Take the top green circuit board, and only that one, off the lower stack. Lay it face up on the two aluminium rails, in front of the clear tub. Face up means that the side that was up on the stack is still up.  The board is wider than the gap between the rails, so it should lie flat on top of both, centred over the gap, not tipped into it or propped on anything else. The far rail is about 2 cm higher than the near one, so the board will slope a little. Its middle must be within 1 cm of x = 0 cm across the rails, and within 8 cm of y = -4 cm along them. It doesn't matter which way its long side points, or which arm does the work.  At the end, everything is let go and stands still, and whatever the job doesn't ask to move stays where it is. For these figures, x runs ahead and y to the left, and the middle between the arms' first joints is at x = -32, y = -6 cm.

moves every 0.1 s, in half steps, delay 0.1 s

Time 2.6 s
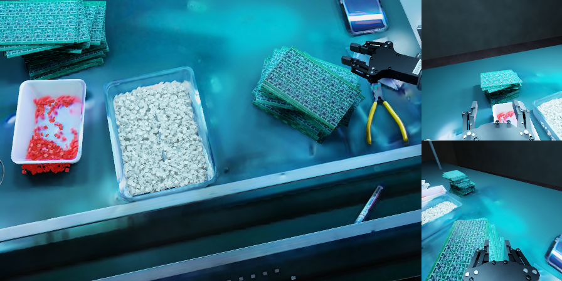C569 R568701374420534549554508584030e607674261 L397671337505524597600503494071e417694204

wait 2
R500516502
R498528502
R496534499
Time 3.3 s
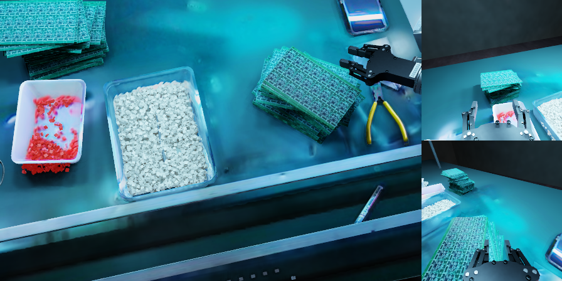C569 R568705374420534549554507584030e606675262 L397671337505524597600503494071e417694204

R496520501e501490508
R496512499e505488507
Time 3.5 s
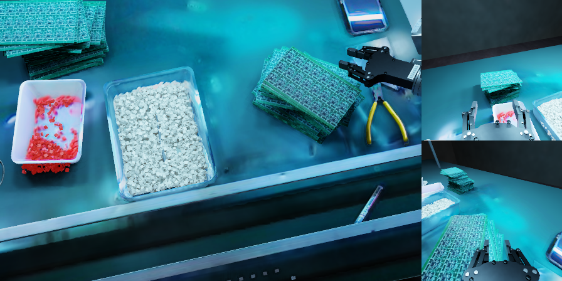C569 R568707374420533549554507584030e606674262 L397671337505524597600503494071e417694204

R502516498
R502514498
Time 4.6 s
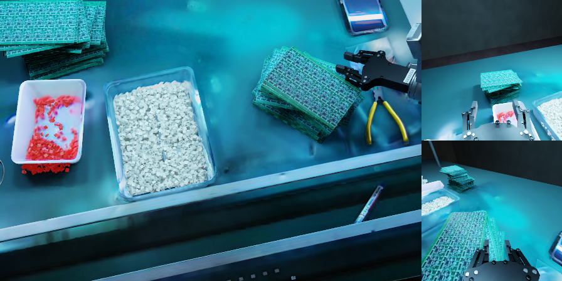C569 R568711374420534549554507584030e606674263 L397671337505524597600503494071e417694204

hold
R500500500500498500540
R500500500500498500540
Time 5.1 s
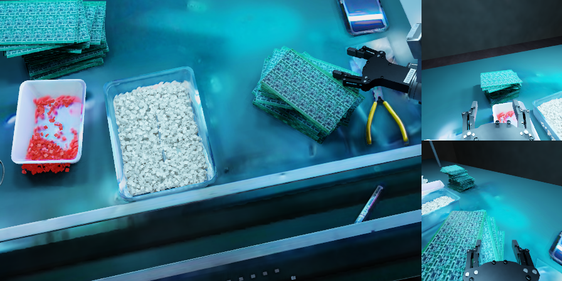C569 R568711374420534549554507584064e606674263 L397671337505524597600503494071e417694204

hold
hold
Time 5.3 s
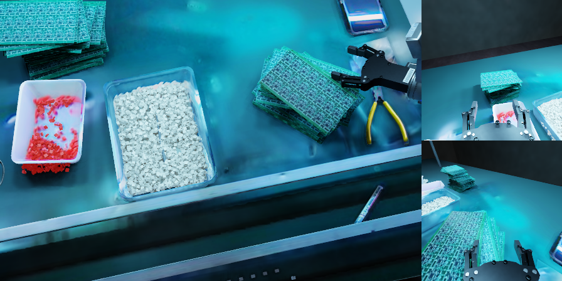C569 R567711374420534549554507584069e606674263 L397671337505524597600503494071e417694204

hold
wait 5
R501482496510500487461
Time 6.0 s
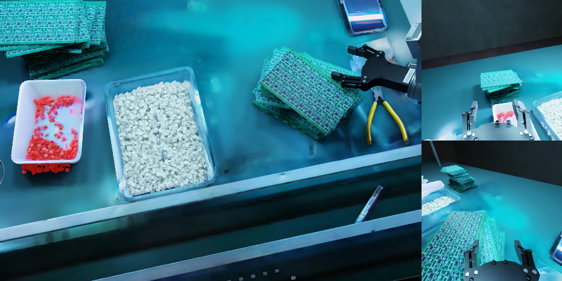C569 R568711374419534549554507584069e606674263 L397671337505524597600503494071e417694204

R499462492520498475461
R493458477525496469473
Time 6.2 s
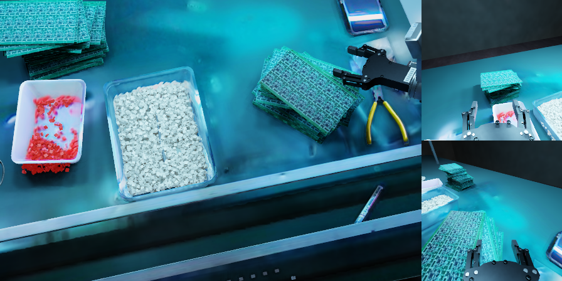C569 R568708374422536551554501584049e608674261 L397671337505524597600503494071e417694204

R491466466523498469491
R486480456521498469500
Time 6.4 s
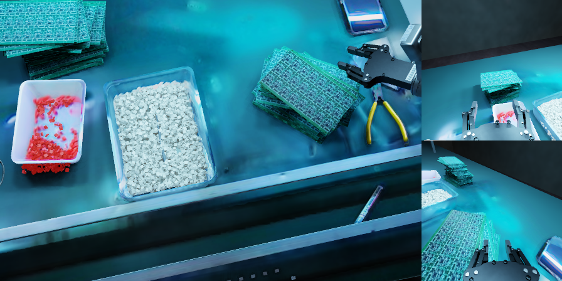C569 R567703372426540554554487583032e613673255 L397671337505524597600503494071e417694204

R485486451523498469500
R486494447521498469500
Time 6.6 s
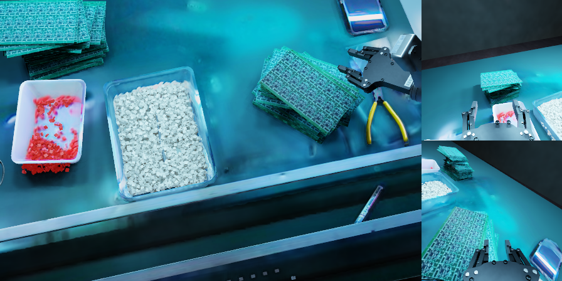C569 R566701368430543557552474582031e618672249 L397671337505524597600503494071e417694204

R486496445521498469500
R484498445521496469500
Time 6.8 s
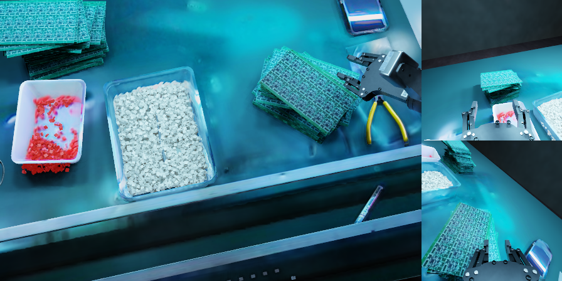C569 R566699364435545561548462579031e622671243 L397671337505524597600503494071e417694204

R482502445521496469500
R484504445521498469500
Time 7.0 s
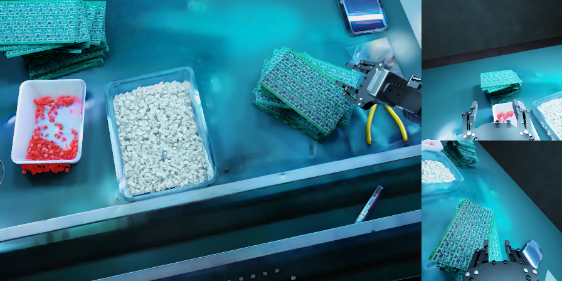C569 R564699359440547565543451576031e626668238 L397671337505524597600503494071e417694204

R484506445521498469500
R482508445521498469500
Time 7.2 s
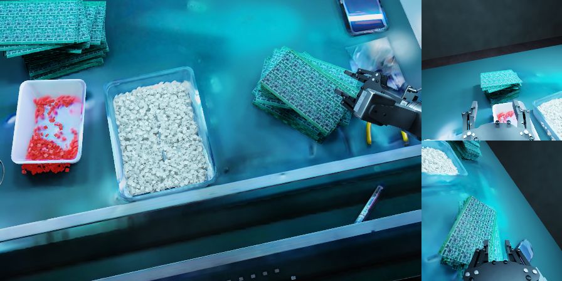C569 R563698355446548569537440571031e629664234 L397671337505524597600503494071e417694204

R482508443521496471500
R480508442521496471500
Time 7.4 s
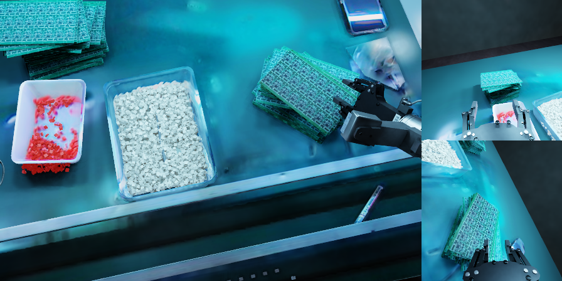C569 R562698350451548573530431566031e631661230 L397671337505524597600503494071e417694204

R484510445521498471500
R480512444521498471500
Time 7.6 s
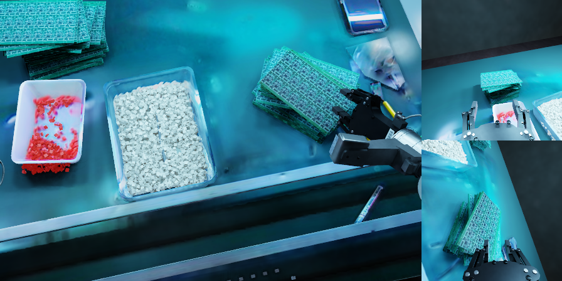C569 R561699345456547576521423560031e633658226 L397671337505524597600503494071e417694204

R482514445519498470500
R485512463511498483500
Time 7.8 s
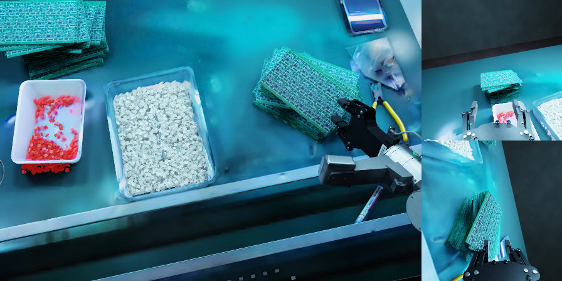C569 R560699340461545580512416553031e634657223 L397671337505524597600503494071e417694204

R486512470510498487500
R492512473513500482500
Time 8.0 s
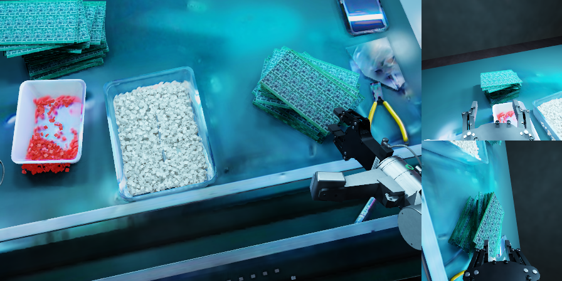C569 R559700337462545581508414551031e634656222 L397671337505524597600503494071e417694204

R487516468511498483500
R489510478507498491500
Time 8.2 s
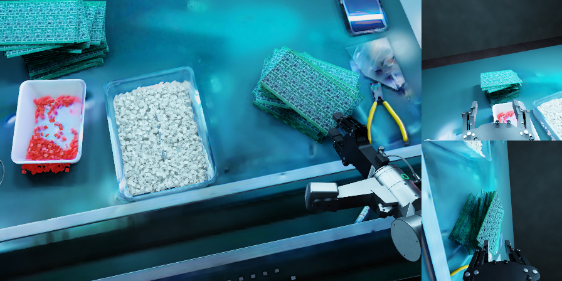C569 R558701335466542584501411545031e634655221 L397671337505524597600503494071e417694204

R494512485505498493500
R496512489507500491500
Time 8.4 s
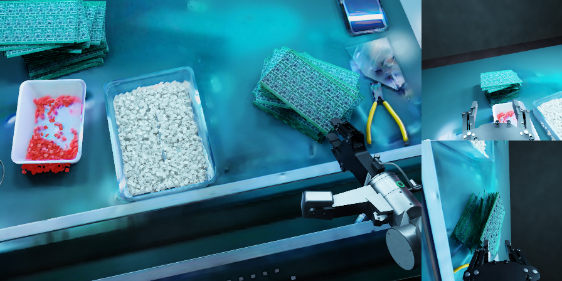C569 R558702333467541585498410543031e634655221 L397671337505524597600503494071e417694204

R495514491508500489500
R491510493507498491500
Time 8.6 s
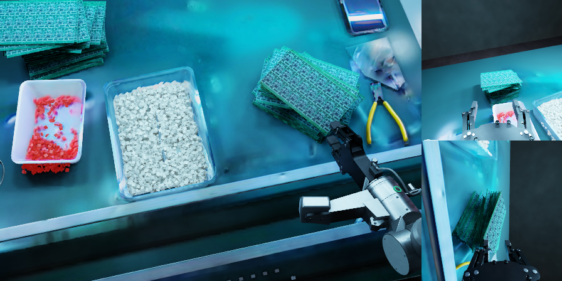C569 R558704332469540586494409541031e634655221 L397671337505524597600503494071e417694204

R493510493507498491500
R497512493507500491500
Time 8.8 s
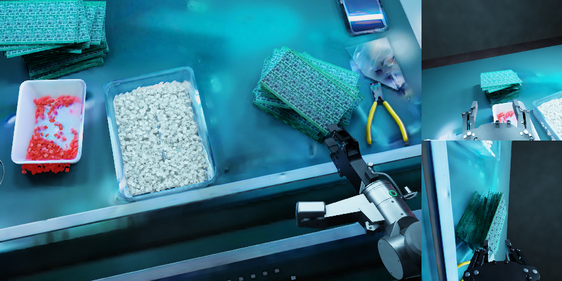C569 R557705331470539587491408538031e634655222 L397671337505524597600503494071e417694204

R499506496505500497500
hold
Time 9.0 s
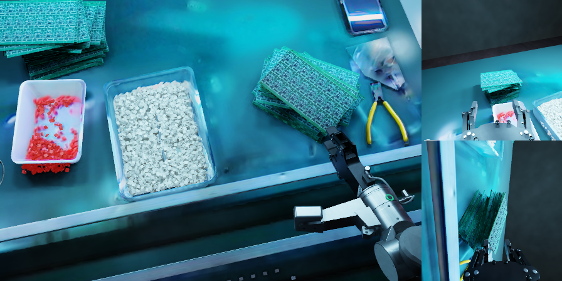C569 R557706331471538588488408536031e634656222 L397671337505524597600503494071e417694204

hold
hold
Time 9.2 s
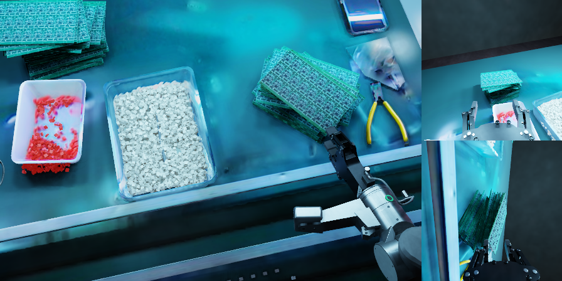C569 R557706331471538588488407536031e634656222 L397671337505524597600503494071e417694204

hold
R494516515
R489534531504500501500
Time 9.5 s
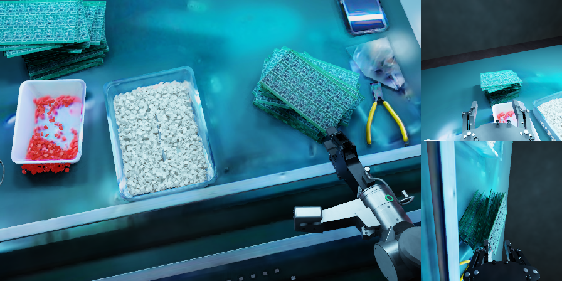C569 R557707331470538588488407536031e634657222 L397671337505524597600503494071e417694204

R488526541506502501500
R486512540506502503500
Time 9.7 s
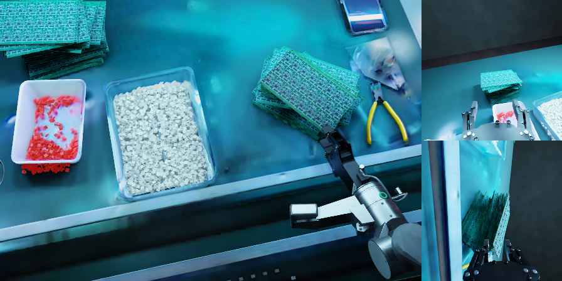C569 R556711334471537588488407535031e631662223 L397671337505524597600503494071e417694204

R488498529
R496494516
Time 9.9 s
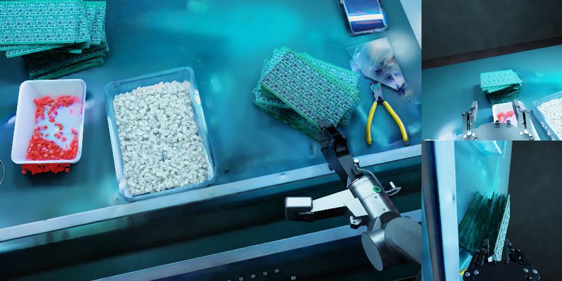C569 R555712337471536589489407534031e630666224 L397671337505524597600503494071e417694204

R497488508504500501493
R499486504504500501493
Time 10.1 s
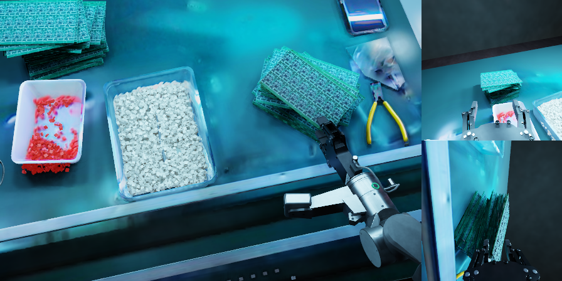C569 R554711338471535589489406533030e629667224 L397671337505524597600503494071e417694204

R500484502510500503485
R500482502517500507488
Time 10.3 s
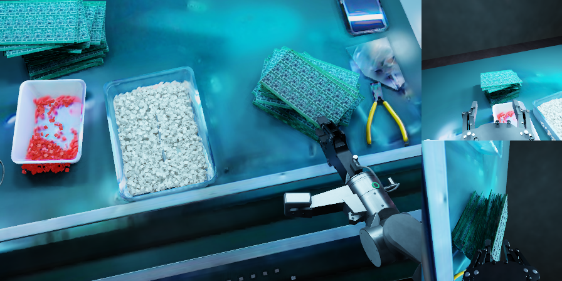C569 R554710339470532590490405531024e629667224 L397671337505524597600503494071e417694204

R498488502517500507486
R500490502517500507492
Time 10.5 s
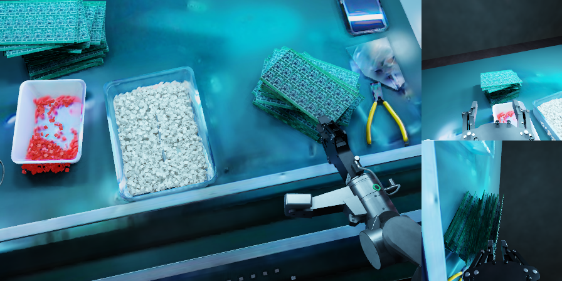C569 R554707339470525592492403524014e628668223 L397671337505524597600503494071e417694204

R498490502512500504489
R500496500506500501494
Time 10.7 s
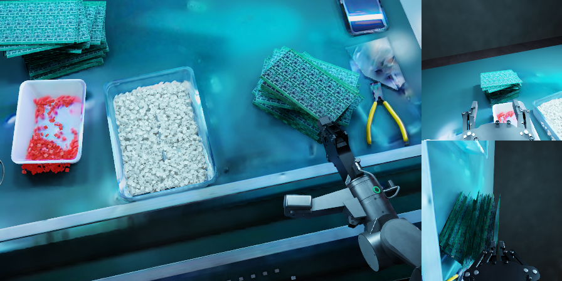C569 R554706340469520593494402519007e627669222 L397671337505524597600503494071e417694204

R500488500
R500484498
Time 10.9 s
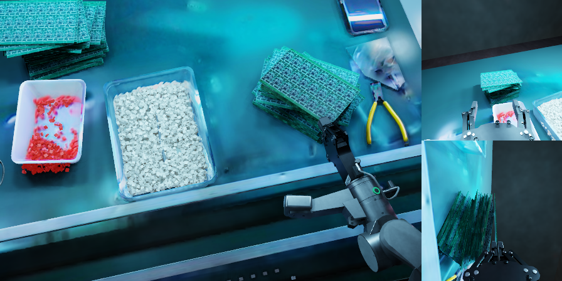C569 R554705340469518593494402517003e627670222 L397671337505524597600503494071e417694204

R498460498
R498438500
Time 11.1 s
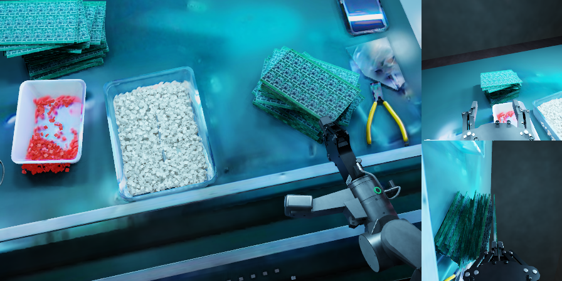C569 R554703339469518593494402517002e628669222 L397671337505524597600503494071e417694204

R498452502
R498480500
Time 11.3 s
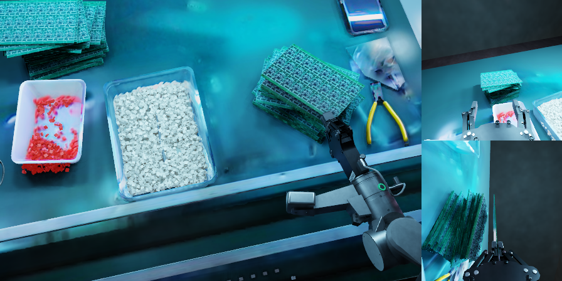C569 R554698340469518593495402517002e629666222 L397671337505524597600503494071e417694204

hold
hold
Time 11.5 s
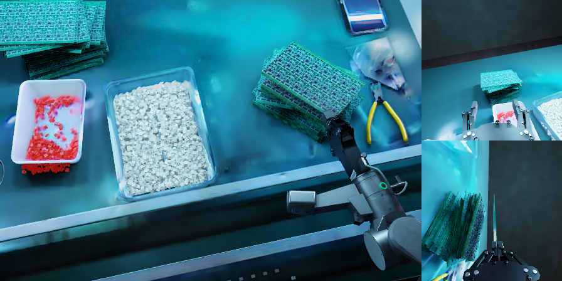C569 R554697340469518593494402517002e630666222 L397671337505524597600503494071e417694204

hold
R483494481500484500499
R465492460502468498499
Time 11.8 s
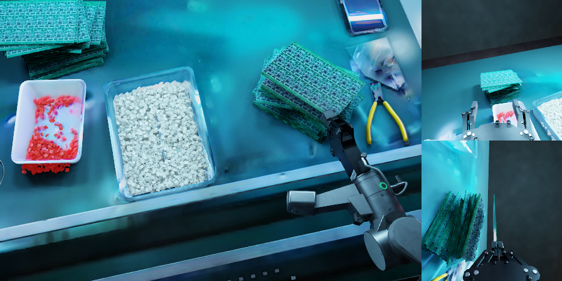C569 R553697339467518593494402517002e630664222 L397671337505524597600503494071e417694204

R461496452503462496499
R463502450503464496499
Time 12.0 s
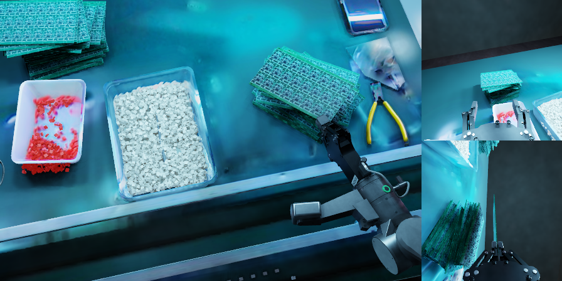C569 R549695335456516588492401514002e633659223 L397671337505524597600503494071e417694204

R465504450503464496499
R465508448501462496499
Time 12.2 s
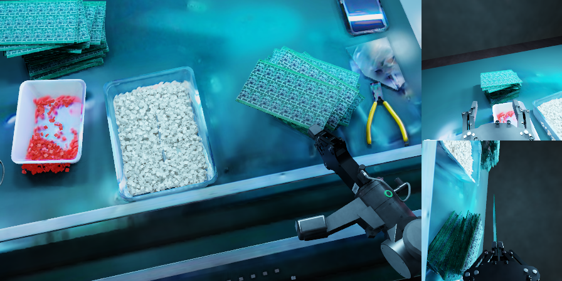C569 R545695330444516582490401512002e635653224 L397671337505524597600503494071e417694204

R467510451503462496499
R467512451503464496499
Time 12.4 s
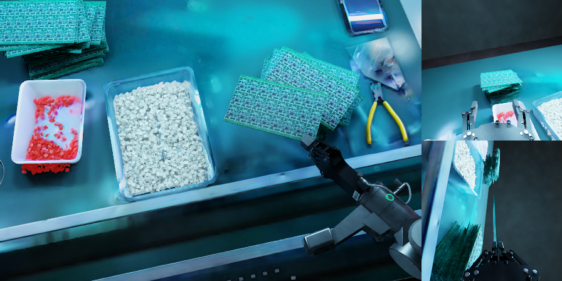C569 R540695324433515573488401510002e636649226 L397671337505524597600503494071e417694204

R467514453503464496499
R465512452502464498499
